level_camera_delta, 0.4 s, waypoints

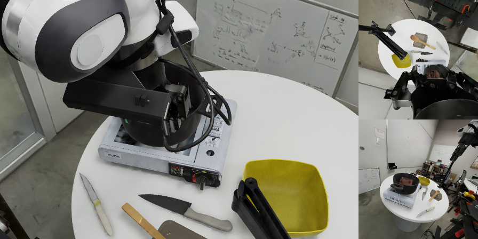R -44 510 457, 11 99 10, -94 7 32, 72. Camera 941, 0 74 67, 100 0 0

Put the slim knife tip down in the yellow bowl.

R440634527495460502492
